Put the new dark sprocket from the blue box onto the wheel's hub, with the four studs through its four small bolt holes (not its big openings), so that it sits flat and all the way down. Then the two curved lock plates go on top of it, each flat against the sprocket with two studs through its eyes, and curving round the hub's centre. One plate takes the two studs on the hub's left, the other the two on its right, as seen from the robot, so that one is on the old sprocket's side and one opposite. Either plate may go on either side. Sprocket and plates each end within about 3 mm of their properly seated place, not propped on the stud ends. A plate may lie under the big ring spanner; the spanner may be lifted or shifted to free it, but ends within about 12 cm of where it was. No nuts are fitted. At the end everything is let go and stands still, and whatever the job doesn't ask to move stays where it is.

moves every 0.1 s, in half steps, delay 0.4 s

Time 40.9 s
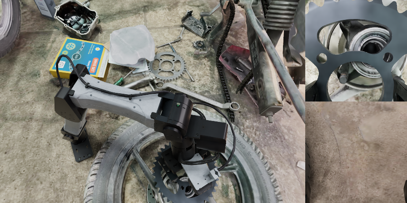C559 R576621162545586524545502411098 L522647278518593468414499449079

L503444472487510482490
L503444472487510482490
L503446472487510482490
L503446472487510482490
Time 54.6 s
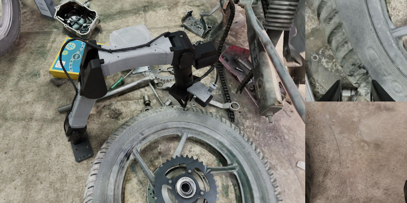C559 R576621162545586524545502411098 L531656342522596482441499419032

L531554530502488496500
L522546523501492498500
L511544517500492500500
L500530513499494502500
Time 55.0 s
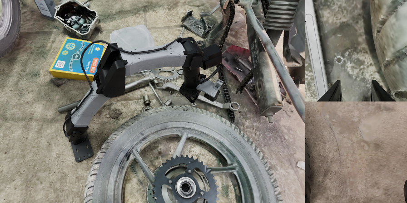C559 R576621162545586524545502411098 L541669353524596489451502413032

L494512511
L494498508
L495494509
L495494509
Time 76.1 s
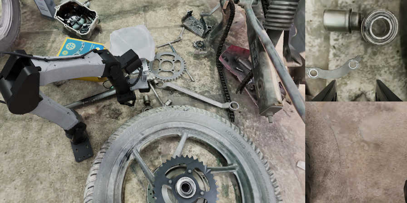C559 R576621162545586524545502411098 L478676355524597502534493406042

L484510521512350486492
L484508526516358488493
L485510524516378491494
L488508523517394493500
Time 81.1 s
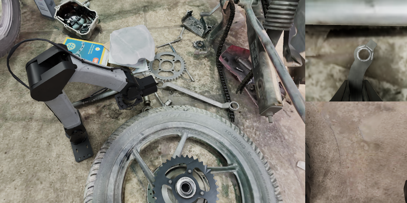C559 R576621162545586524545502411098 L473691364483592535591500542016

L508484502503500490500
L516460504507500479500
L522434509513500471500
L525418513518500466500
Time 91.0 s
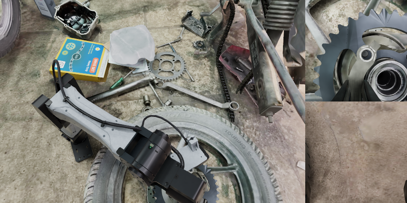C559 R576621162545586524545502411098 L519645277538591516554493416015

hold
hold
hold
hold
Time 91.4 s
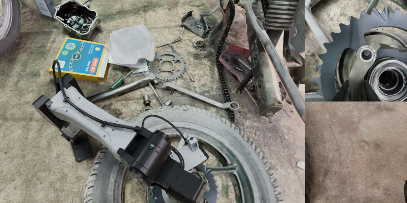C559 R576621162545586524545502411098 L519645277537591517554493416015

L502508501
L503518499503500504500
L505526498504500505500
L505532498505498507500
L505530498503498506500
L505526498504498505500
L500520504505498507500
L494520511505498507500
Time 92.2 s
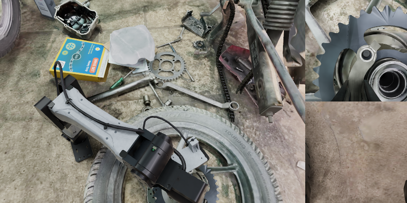C559 R576621162545586524545502411098 L519646277536592517554495416014

L495512509504498505500
L496516507504498505500
L498522508505498507500
L500512504503500504500
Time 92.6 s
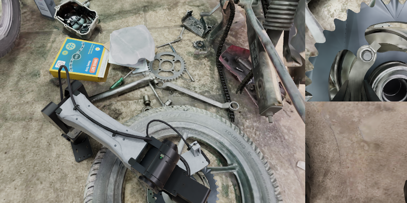C559 R576621162545586524545502411098 L520651277532593520554499416014

L501502503499500497500
hold
L497502505
L497504505
L497504505
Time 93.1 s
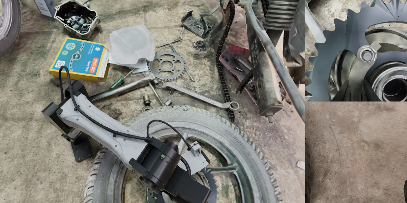C559 R576621162545586524545502411098 L520651277532593520554500416014

L497504505
L497502505
L497504505
L497504505
L497504505
L497504505
L497504505
L497502505
L497504505
L498504504
L498504504
L497504505503500504514
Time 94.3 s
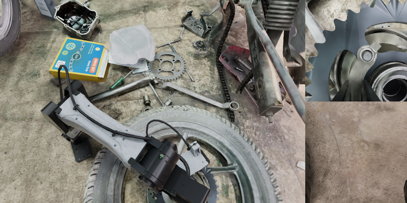C559 R576621162545586524545502411098 L520651277533592520554499416014

L498504504503500504507
hold
L502504496
L502502496
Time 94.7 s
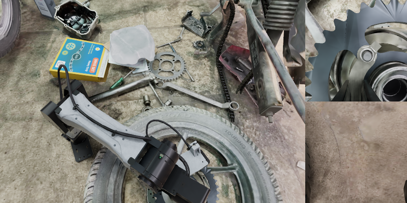C559 R576621162545586524545502411098 L520651277533592520554499416014

L502504496
L502504496
L502482496
L503462495497500501500
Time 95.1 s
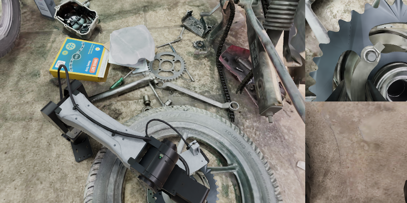C559 R576621162545586524545502411098 L520651278532592522555500416022

L509440516496506498500
L516432538496510495500
L515452583496520498500
L517462625497528496500
L509470650499536497500
L503480649504544502500
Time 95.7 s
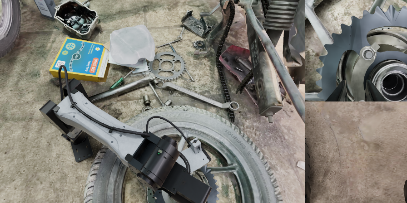C559 R576621162545586524545502411098 L520646278533592521553500416022

L502492641504548505500
L505502636504552505500
L511508633503554504500
L514512627501556503500
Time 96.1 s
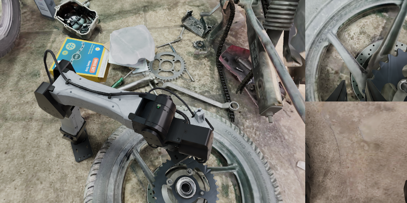C559 R576621162545586524545502411098 L523642296536591518549498413022

L521520622502558501500
L527534619502560501500
L535554614501562503500
L542564613499562502500
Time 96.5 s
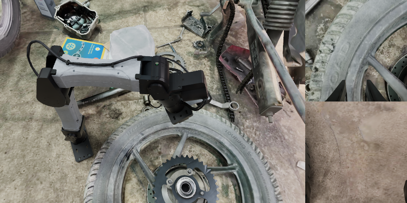C559 R576621162545586524545502411098 L526644326538592514533501405022

L549552612499562497500
L554538615500560491500
L556536616499558488500
L552542616499558488500
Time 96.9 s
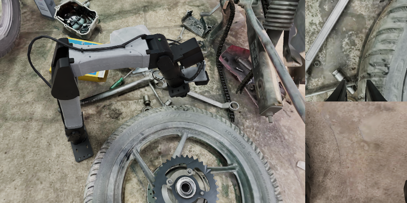C559 R576621162545586524545502411098 L528651349538592507512503401022

L546550601498550490500
L540556587499544488500
L532556564498536487500
L526556553497528489500
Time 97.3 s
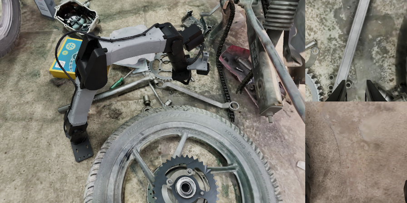C559 R576621162545586524545502411098 L535661371538593499489503401022

L520546540496522491500
L515538531496516491500
L511518517496512491500
L510502510496508491500
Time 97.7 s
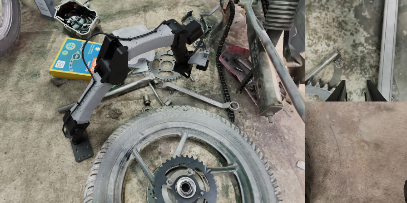C559 R576621162545586524545502411098 L539673387538592492472504404022

L512492507498506492500
L511492506498504492500
L509496505495502493500
L507500504494502494500
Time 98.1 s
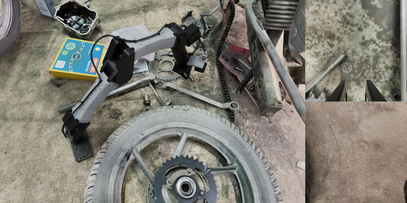C559 R576621162545586524545502411098 L540680391537592489466503406022

L507500504494502494500
L507500504494502494500
L506500501494502494500
L506498501494502494500
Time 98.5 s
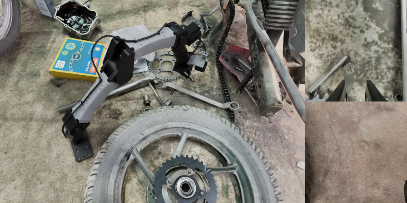C559 R576621162545586524545502411098 L540679391538592490465505407022

L504498502496502495500
L503498504
L503500504
L503500504
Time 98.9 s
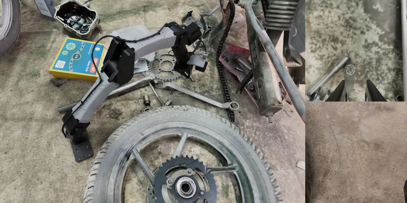C559 R576621162545586524545502411098 L541679391539591489464504407022

L503498504
L503500504
L503500504
L503498504
L502506508496502495507
L502512513496502495507
L502518517496500495505
L503518520496500495500
L506516519496502495500
L506514519496502495500
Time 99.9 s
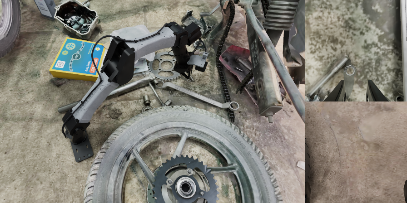C559 R576621162545586524545502411098 L541679391539591489464504407026

L502510513496502495500
L502510510496502495500
L502510510496502495500
L503512511494502494500
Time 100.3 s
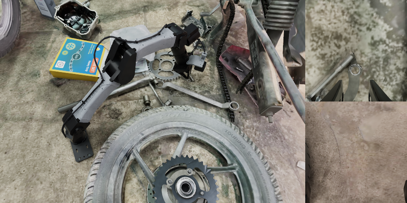C559 R576621162545586524545502411098 L541682394539591488465503407029

L503510511496502495500
L502504508496502495500
L502500501499500497500
L501500498
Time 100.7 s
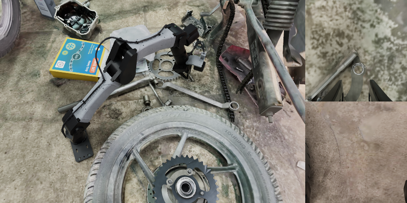C559 R576621162545586524545502411098 L541684395539591487464503407029

hold
L498496495
L501492498
L501490498
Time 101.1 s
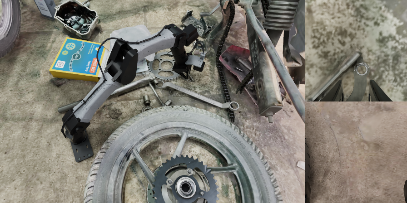C559 R576621162545586524545502411098 L541686396540591487464503407029

L501490498
L501490498
L501490498
L501490498
L501490498
L501490498
L501490498
L501492498
L501490498
L498498495497502501500
L495506493496502503500
L493512492495502504500
L495520493495502504500
L495526493494502506500
L495532493494502506500
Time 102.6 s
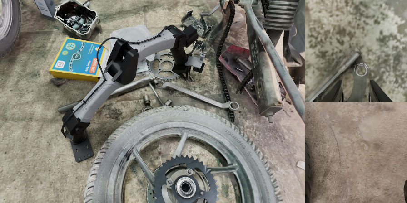C559 R576621162545586524545502411098 L540687396539591487464502407029

L495542493494502506500
L495546493494502508500
L493550492494502508500
L493552492494502508500
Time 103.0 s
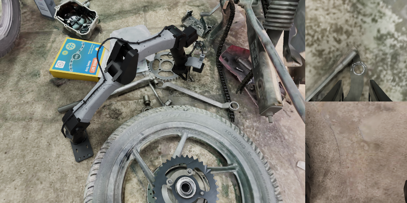C559 R576621162545586524545502411098 L540688395538591486464500407029

L499522497499502502500
L506500501502502496500
L504500500
hold
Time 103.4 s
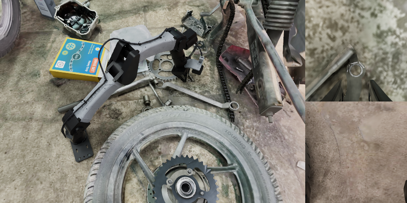C559 R576621162545586524545502411098 L539691395536592484464498407029

hold
hold
L497524494495502504500
L492546489494502508500
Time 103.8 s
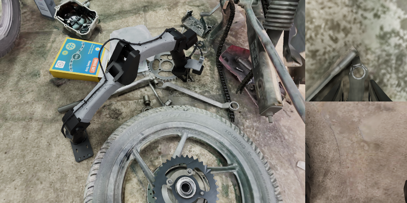C559 R576621162545586524545502411098 L540691395537592485464499407029

L495532493494502506500
L497518494498502504500
L497518494498502504495
L497520494495502504495
L497520494495502504492
L498518495498500504492
L500518496498500504492
L497520494495500504492
L497520494495500504493
L497518494496500503494
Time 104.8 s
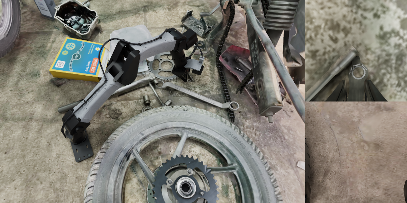C559 R576621162545586524545502411098 L540691395537592485464499407021

L497518494496500503495
L497520494495500504495
L498504492498500504506
L499490493
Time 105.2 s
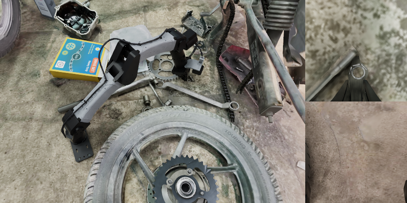C559 R576621162545586524545502411098 L540691395537592485464499407015

L503484486499498502500
L509480482501494498500
L512480477502490496500
L512480468501486498500
L518480462500480500500
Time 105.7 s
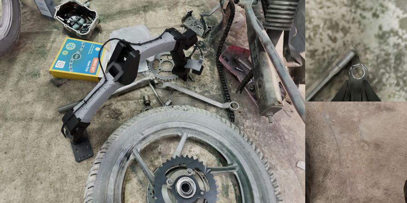C559 R576621162545586524545502411098 L540691395537592485464499407014

L523480465501472503500
L524480472501466503500
L522480475501464503500
L520482479500462500500
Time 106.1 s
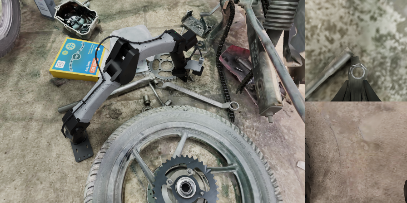C559 R576621162545586524545502411098 L540691393538591486468499405014

L520482479500462500500
L518482478500460500500
L518482478501464503500
L513482484501470503500
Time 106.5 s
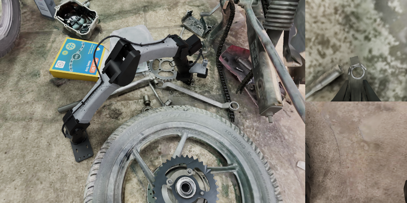C559 R576621162545586524545502411098 L544691389539592491480499402014

L514482487502474501500
L516482488503474499500
L512482490503480499500
L506488492503488499500
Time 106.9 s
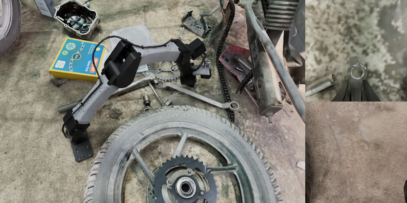C559 R576621162545586524545502411098 L547691386539592498499499400014

L502492496503494499500
L502494496
L502494496
L502492496
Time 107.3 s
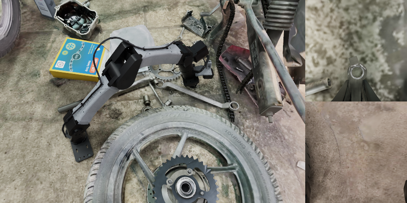C559 R576621162545586524545502411098 L549691385539592502509499400014

L502494496
L502492496
L502492496
L502494496
L502494496
L502494496
L502492496
L502494496
L502494496
L502492496
L500492496
L502492496503500499514
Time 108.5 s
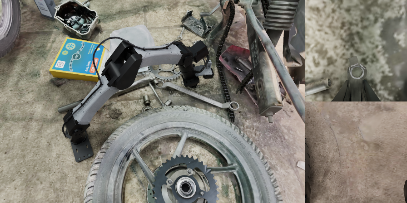C559 R576621162545586524545502411098 L549691385539592503510499401014

L502492496503500499514
L501494494502500501508
L500494496
L500492496
L500492496
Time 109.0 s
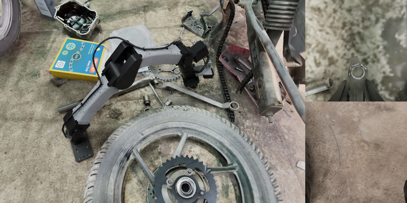C559 R576621162545586524545502411098 L549691385539592503511499401023

L500472496
L500452496
L504424497504504497500
L510398503506510492500
L511398506510530485500
L506412506510552481500
L498434499509568482500
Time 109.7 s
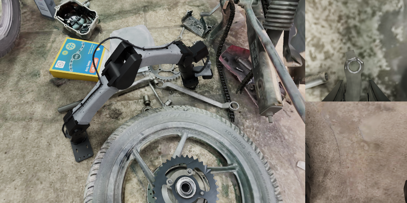C559 R576621162545586524545502411098 L547690384536593501511497401027

L492448502509576480500
L491464509507578479500
L491476504507578479500
L501488503506566480505
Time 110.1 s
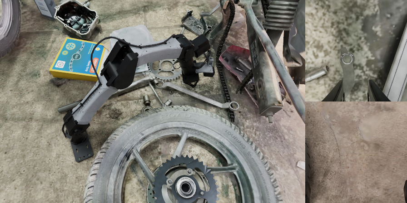C559 R576621162545586524545502411098 L546682382536593496496498400027

L501510498501554485505
L503518499500534491500
L503516504498520495500
L502508505497510496500
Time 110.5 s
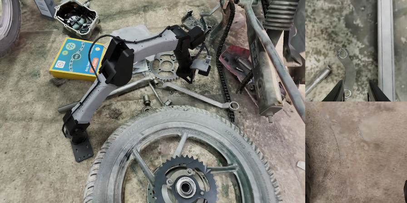C559 R576621162545586524545502411098 L543677383539591486465501406027

L503506506497506496500
L502510508
L502510508
L501510507
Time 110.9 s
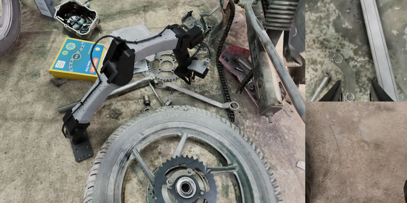C559 R576621162545586524545502411098 L542677382540589479446504416031

L501510507
L501510507
L501510507
L501510507
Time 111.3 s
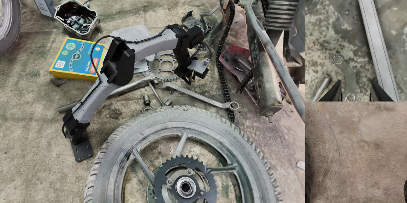C559 R576621162545586524545502411098 L542677382540589478445505417031

L501508507
L503508506
L503508506
L502508505
L502506505
L502506505
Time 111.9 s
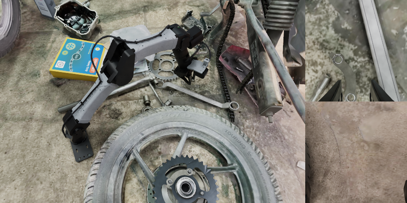C559 R576621162545586524545502411098 L542678382540589478445504417031

L502506505
L500506504
L500506504
L499518515498498499500
L499528524498496499500
L497542530499494502500
L493556530497494505500
L492556519494496506500
L494550511494496506500
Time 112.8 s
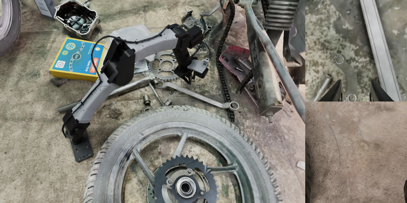C559 R576621162545586524545502411098 L542678383541588478445505417031

L494540506495498504500
L495540502494498506500
L491546500494498508500
L491550500493498510500
